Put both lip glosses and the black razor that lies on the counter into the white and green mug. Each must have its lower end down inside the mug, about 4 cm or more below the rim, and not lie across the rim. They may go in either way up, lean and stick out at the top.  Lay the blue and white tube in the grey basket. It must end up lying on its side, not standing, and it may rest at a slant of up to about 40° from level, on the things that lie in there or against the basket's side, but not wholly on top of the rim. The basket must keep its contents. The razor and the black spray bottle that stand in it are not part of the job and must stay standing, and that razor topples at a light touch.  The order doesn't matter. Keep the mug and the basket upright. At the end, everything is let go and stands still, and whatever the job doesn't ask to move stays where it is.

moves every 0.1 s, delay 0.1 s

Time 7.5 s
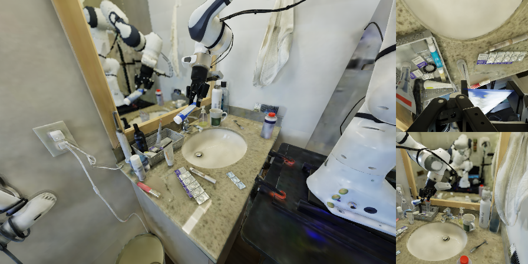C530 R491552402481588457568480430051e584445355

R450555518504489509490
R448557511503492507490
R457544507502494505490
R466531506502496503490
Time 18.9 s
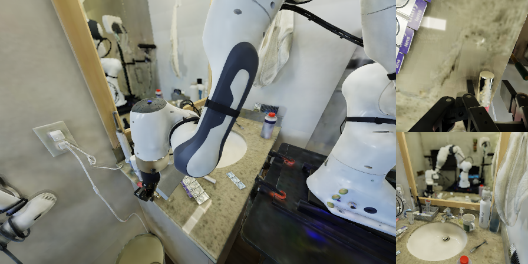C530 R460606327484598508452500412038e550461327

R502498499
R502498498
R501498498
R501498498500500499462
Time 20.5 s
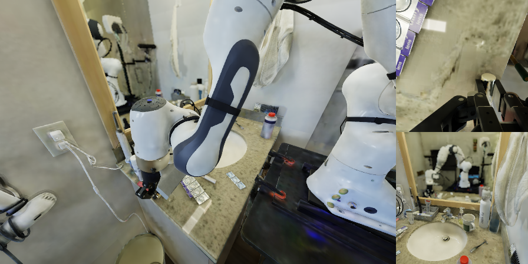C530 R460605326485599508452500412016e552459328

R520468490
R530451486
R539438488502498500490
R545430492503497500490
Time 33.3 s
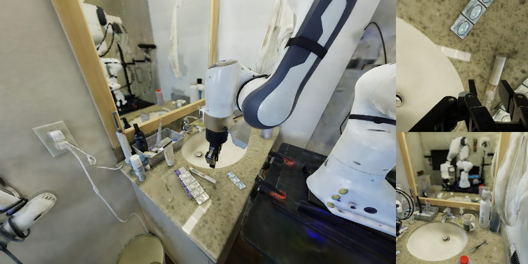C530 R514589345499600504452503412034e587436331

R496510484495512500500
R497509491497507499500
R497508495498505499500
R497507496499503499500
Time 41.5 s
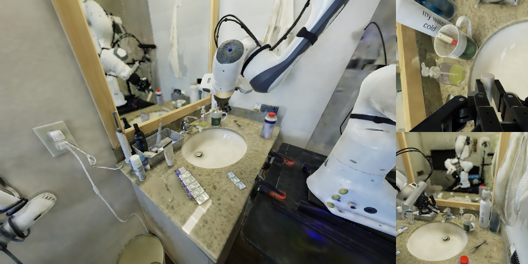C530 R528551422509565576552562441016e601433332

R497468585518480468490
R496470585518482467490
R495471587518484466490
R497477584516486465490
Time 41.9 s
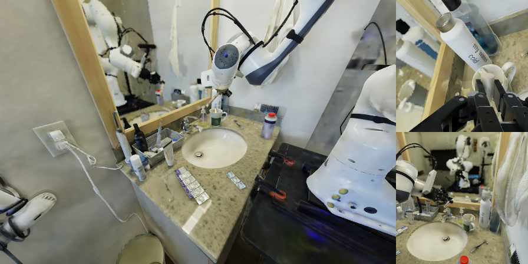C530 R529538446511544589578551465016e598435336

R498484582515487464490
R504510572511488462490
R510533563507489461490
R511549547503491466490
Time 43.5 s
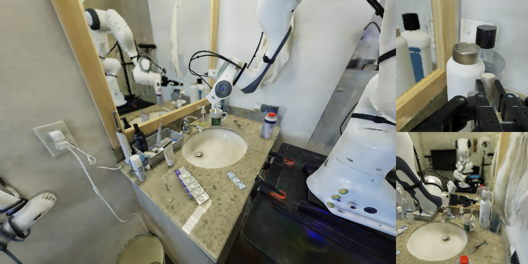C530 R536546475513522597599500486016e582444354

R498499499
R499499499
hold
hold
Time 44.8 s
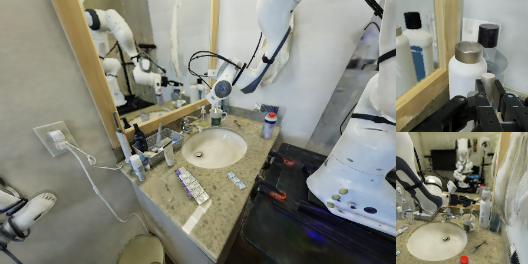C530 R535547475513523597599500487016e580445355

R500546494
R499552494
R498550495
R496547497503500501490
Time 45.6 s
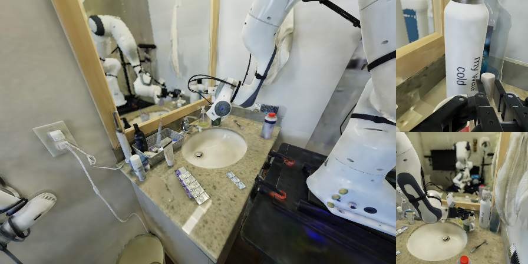C530 R536571472513525596599498487016e571454361

R495509502503500502490
R495505502503499502490
R496503501503499502490
R496503501503500502490
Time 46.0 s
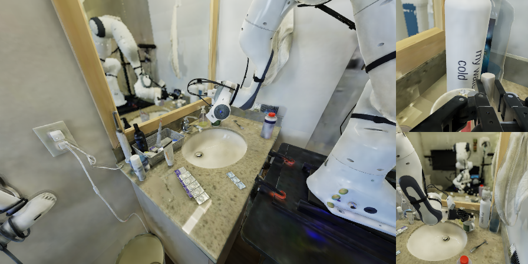C530 R536572472513525596599498487016e570456362

R497503501503500502514
R497504501503500501512
R498504501503500501512
R499504501502500501505
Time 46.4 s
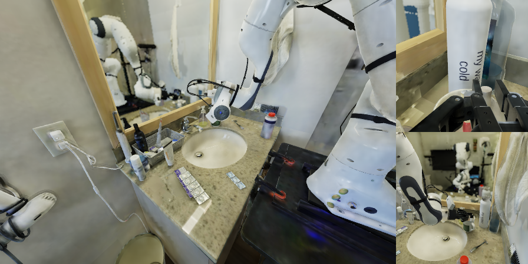C530 R535572472513523596599500487028e569456362

R500502501
hold
R501499502
R501499501
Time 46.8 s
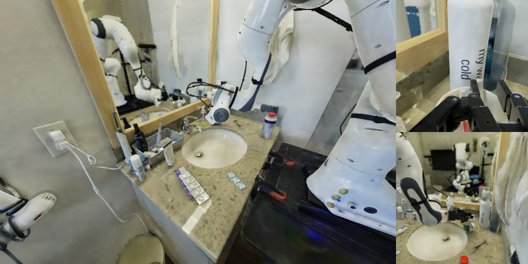C530 R535573472512522597599500487028e568457363

hold
hold
hold
hold
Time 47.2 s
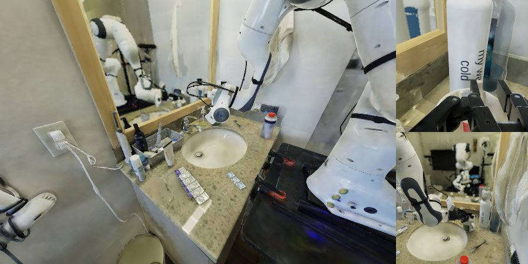C530 R535573472512522597599501487028e569457363

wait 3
R507492496
R513486492
R520482487495503511500
R526480483491506521500
R528483481485512535500
R529487480481516543500
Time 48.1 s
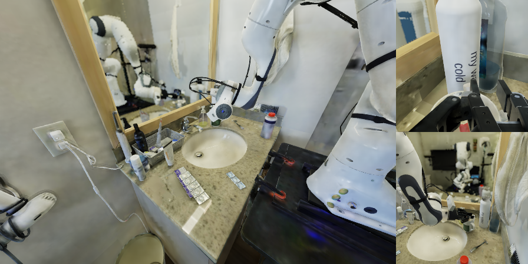C530 R539571471512529595597515483028e574452361

R529492479480522547500
R527496478480526548500
R524501477480530547500
R522505477481532546500
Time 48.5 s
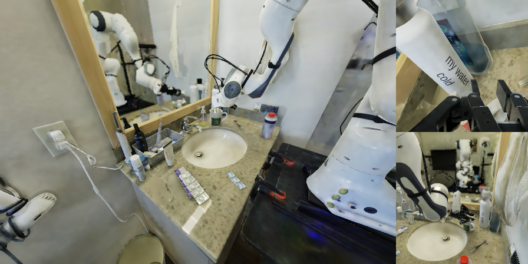C530 R547570468513553583575550456028e585446359

R521509478482535544500
R520511479482537542500
R520514480483540540500
R520515482483542538500
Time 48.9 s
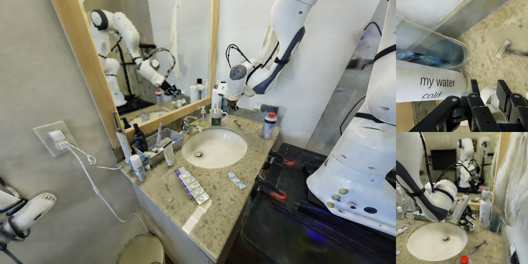C530 R554573463514573567529562427028e591444359

R520517483484544535500
R520518483484545533500
R519519484485546530505
R518521484485547527505
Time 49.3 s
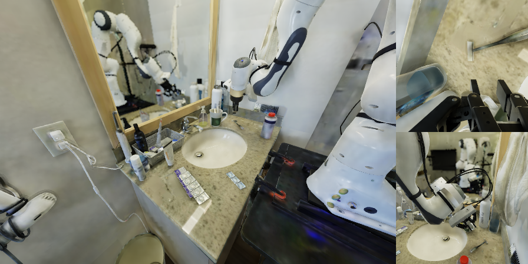C530 R561579460514587547472549418029e595444361

R517522485485547523505
R517524486484548521500
R518524487484548517500
R518524487484548514500
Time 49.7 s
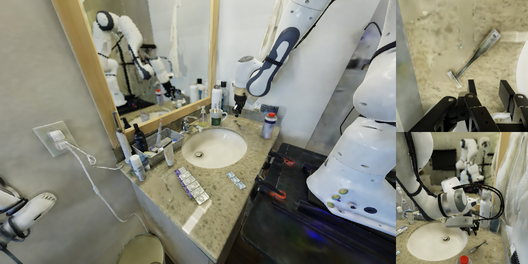C530 R567585456511596527426526438034e597444364

R515520491486542510500
R511517494488538508500
R506513497491529505500
R502510499493521503500
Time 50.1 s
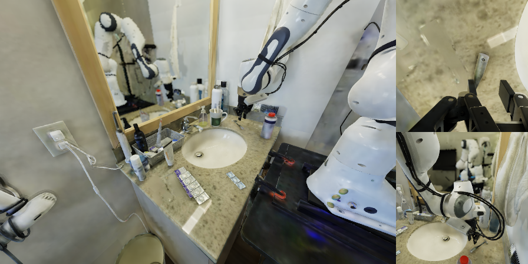C530 R573590452510599511406513468034e599446367

R499507500495513502500
R497504501497508502500
R496503501498505501500
R496502501498504501500
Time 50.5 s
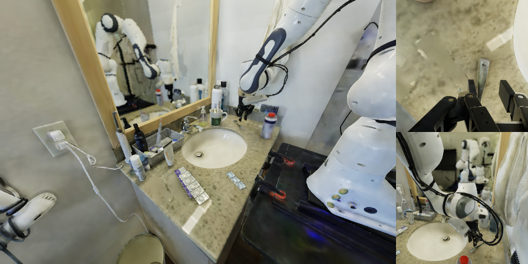C530 R573591452510599507404511476034e599447368

R496501501498504501500
R497501501498503501500
R497501501
R498501501
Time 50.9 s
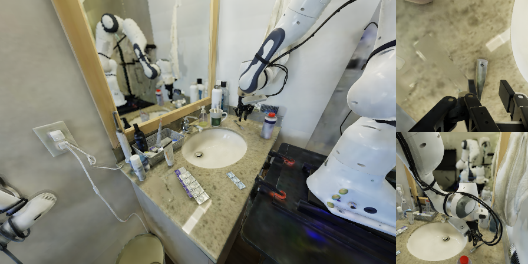C530 R573591452509599506403510479034e599447369

hold
hold
hold
hold
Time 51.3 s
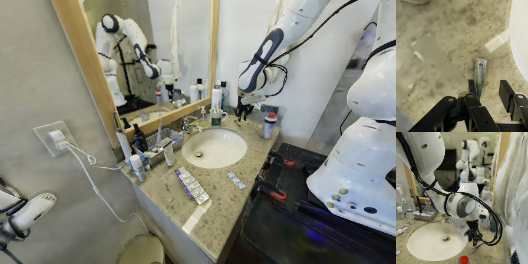C530 R572592453509599505403510479034e598448370

hold
R501506500
R501512500
R501523501
R502531503
R501532505
R502530507
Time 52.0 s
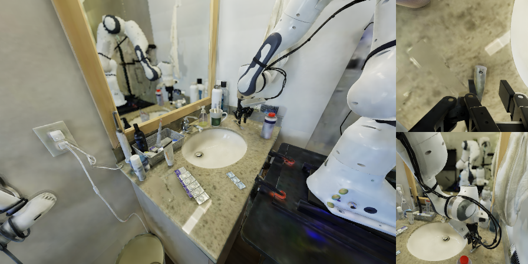C530 R573598451509600503403509479034e598450373

R503522508503500500500
R503516509504500499500
R503510508504499499500
R502506507504499499500
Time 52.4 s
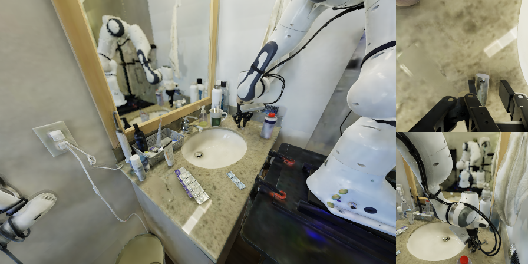C530 R573604452509600502403509479034e597454376

R502504507504499499500
R502502507504499499500
R503502506504499499500
R503502506504499499500
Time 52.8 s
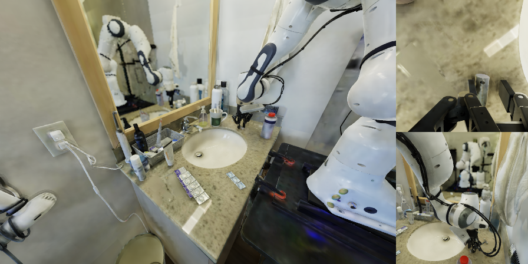C530 R573605452508600502403509479034e596455377

R503502506503499499500
R503502504
R501501502
hold
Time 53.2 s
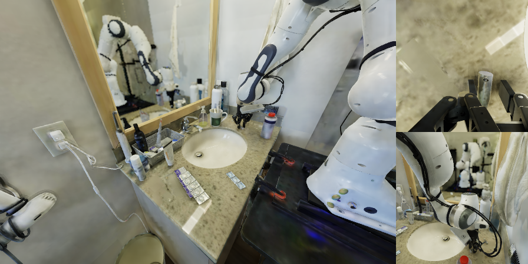C530 R573605453509599505403510478034e596455377

R500500500501501500466
R500500499500501500466
R501500499500500500469
R501500498500500500478
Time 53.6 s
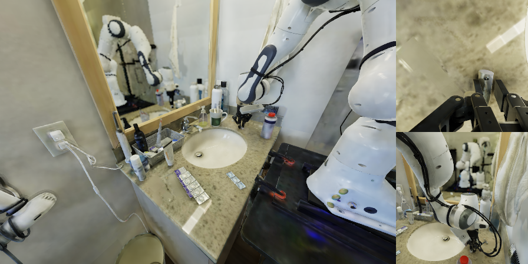C530 R573605454509599506403510479016e596455377

R501500499500500500484
R501500498500500500485
R501500498500500500485
R500500498
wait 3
R499489498
R497478498500499500490
R492454503507488498490
R488432508513477496490
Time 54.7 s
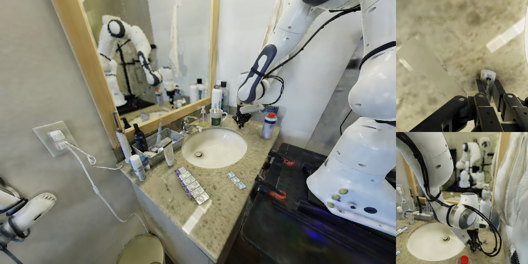C530 R572603454509599507403511477015e596453375

R485414511521464492490
R485404512525456488490
R487402511527454483490
R488403510527455480490
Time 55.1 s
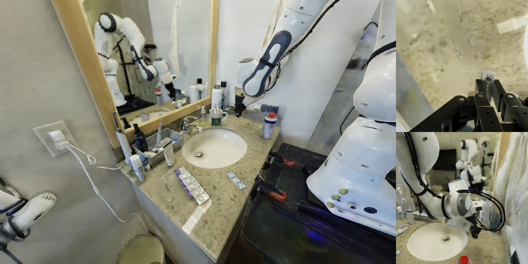C530 R567580461511593535422530445015e597444363

R487404512527457476490
R487405515528459472490
R486409517527462467490
R487412519528465463490
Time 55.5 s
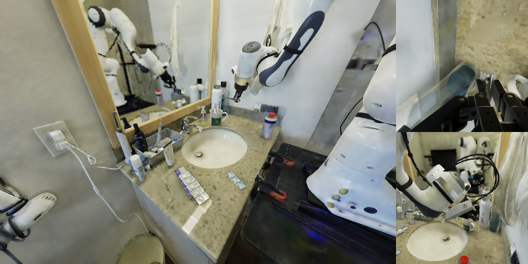C530 R561555465509576565465563431015e601437349

R485422520526468460490
R482430520524470457490
R478445519521472454490
R474455518519474452490
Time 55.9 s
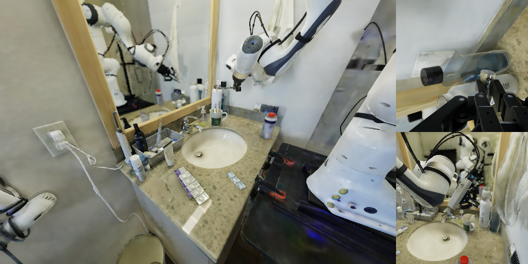C530 R555537468509555583516582445015e603435342

R471471517516476450490
R468482516513478449490
R465499516509480448490
R461512516507482448490
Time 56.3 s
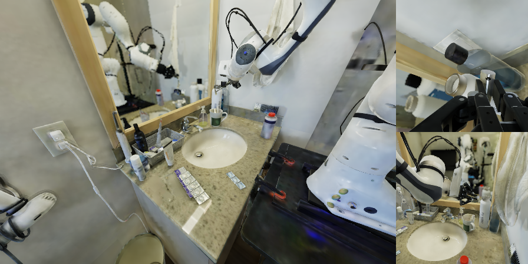C530 R547533469509539592565567465015e599436342

R459519516505483448490
R458523516505484449490
R462520516504487455490
R467516516504489460490
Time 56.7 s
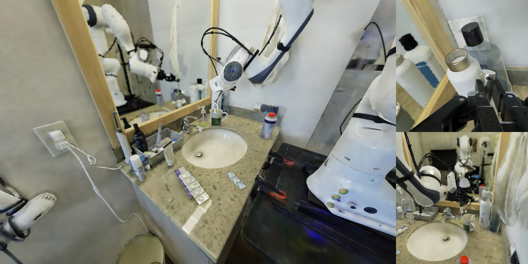C530 R537542470509532594594527482015e591439348

R475509516504493470490
R481502515504495478490
R487496514504498487490
R492491512504500492490
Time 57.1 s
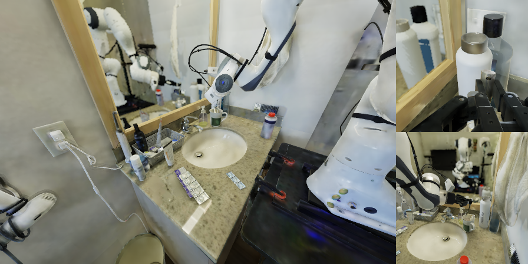C530 R531547471509530595599504489015e584443352

R494489511504501495490
R495488510504501497490
R495489509504501498490
R496489509503501498490
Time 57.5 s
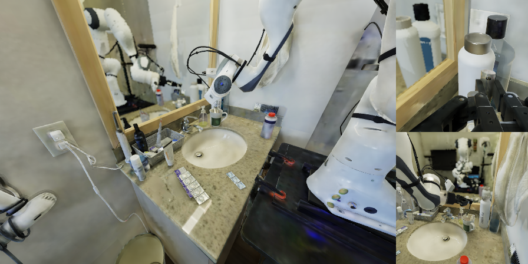C530 R531547472509528595599502490015e583443353

R496492507503501498490
R498496505
R500499503
R502501502
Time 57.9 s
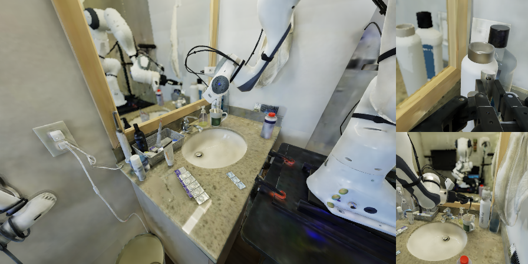C530 R529544473510525596599500490015e583444354

R503501501
R503501500
R502500499
hold
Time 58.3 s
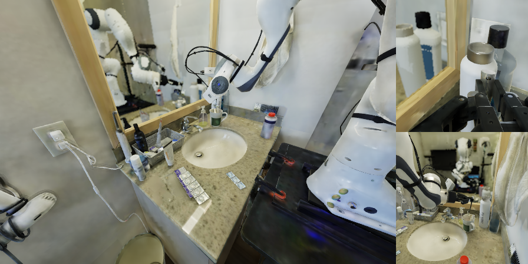C530 R530545474511525596599500489015e583444354

hold
hold
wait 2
R500504498
R500508498
